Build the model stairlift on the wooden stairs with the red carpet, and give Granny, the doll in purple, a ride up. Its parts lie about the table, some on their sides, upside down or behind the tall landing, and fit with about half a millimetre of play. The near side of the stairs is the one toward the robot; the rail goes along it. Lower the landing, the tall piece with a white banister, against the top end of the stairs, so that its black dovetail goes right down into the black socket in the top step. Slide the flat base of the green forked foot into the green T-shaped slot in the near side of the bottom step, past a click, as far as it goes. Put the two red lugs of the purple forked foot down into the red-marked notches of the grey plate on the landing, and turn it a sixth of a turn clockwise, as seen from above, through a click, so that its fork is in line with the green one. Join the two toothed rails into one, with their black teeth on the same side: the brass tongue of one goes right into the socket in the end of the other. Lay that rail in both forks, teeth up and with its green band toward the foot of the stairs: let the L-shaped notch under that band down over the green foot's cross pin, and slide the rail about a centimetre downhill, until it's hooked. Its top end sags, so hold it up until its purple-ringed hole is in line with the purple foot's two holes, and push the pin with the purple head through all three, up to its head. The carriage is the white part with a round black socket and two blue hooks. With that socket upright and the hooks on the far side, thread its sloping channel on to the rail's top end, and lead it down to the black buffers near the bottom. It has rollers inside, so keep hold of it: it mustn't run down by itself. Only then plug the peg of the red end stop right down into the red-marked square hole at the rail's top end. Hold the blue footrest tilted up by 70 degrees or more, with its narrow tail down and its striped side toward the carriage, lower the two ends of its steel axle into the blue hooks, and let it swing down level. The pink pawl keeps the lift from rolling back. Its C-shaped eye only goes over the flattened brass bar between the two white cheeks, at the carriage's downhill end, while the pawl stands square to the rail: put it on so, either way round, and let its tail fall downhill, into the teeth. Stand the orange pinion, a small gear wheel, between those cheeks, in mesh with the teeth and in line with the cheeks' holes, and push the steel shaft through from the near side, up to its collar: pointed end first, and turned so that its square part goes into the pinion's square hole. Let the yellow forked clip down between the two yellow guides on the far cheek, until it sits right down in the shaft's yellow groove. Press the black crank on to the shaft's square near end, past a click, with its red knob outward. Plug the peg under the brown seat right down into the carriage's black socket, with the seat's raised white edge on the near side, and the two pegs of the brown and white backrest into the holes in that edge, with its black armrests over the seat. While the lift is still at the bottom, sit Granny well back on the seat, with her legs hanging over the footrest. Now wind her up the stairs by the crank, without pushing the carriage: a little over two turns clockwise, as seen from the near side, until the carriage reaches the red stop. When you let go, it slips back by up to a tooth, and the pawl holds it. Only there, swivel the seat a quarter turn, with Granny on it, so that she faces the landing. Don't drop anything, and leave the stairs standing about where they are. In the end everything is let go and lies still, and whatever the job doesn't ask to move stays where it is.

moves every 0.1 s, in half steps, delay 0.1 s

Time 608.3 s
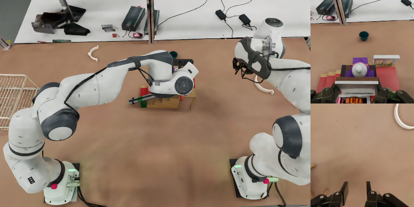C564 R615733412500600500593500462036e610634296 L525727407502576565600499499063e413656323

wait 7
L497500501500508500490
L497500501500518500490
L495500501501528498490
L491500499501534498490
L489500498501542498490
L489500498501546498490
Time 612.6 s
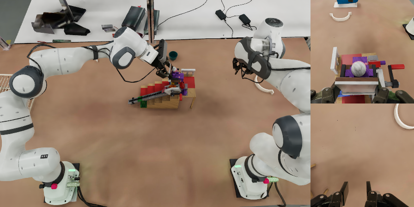C564 R615733412500600500593500462036e610634296 L521727411568573490490496401063e371673359

hold
hold
hold
hold
L500500500500498500518
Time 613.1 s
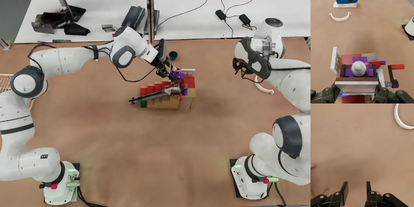C564 R615733412500600500593500462036e610634296 L521728412568573489490495401063e372674360

L500500500500498500518
L497498501500498500518
L497496501500498500515
L486484503
L476474504
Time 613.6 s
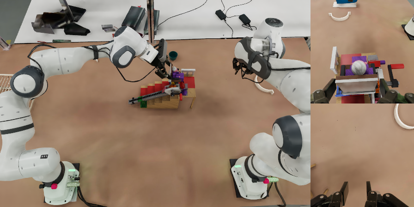C564 R615733412500600500593500462036e610634296 L521728412568573489490494401080e371674360

L458454507
L444440508
L427424509
L414418506
L430442500504498505500
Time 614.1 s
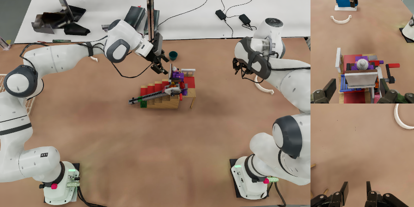C564 R615733412500600500593500462036e610634296 L513717415569571487490493401080e366673359

L450470493506498506500
L475494487506498506500
L489504484504500505500
L492504486
L492502490
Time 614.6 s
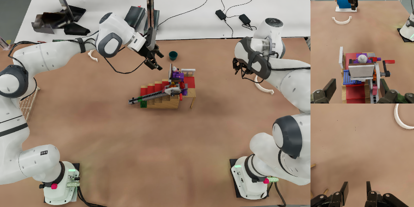C564 R615733412500600500593500462036e610634296 L508713415569572487489493401080e361670357

L490500497505498503500
L490498501505496503500
L491498504
L495500504
L500502504
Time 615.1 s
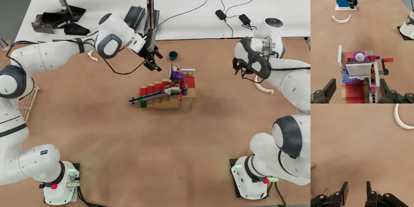C564 R615733412500600500593500462036e610634296 L507713413568573489489495401080e361668356

L503502502
L506500501
L506500501
L504498500
L504498500
L505498499
L505498499
L505498499
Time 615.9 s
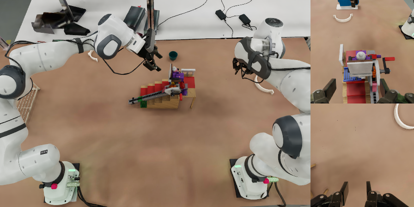C564 R615733412500600500593500462036e610634296 L506713414567573490490495401080e360667355

L505498499
L504498500
L504498500
L503498502
L503498502
hold
L490482497495500501460
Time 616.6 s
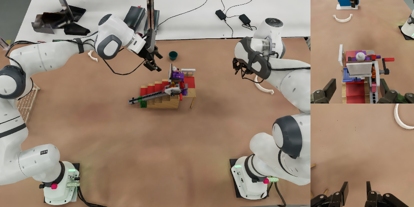C564 R615733412500600500593500462036e610634296 L507713413567573490491495401080e360667355

L479468492491500504460
L460470466480498514460
L440478445469496524460
L443490451475496522460
L436496447476492528460
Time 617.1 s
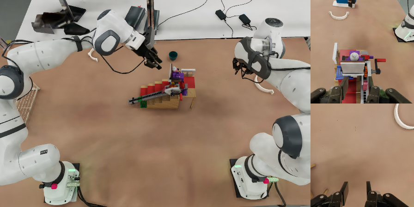C564 R615733412500600500593500462036e610634296 L504709409565574483493483402035e360666354

L431500440475490534471
L425504431472486542486
L421504429475484545500
L423512434477482549500
L424520440482480550500
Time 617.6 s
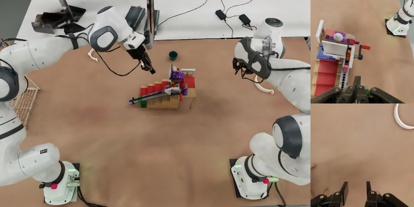C564 R615733412500600500593500462036e610634296 L494710396549582470506462408000e360660350

L431536451485478552500
L438552460488476551500
L449566469492474551500
L457574474497472552500
L465576481501472552500
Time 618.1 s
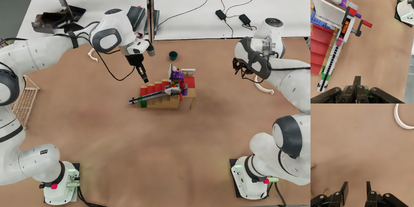C564 R615733412500600500593500462036e610634296 L487718388529590467532458415000e365655346

L466576486507470551500
L467574496514470550500
L465574504519470549500
L465572507525468548500
L463572508529468545500
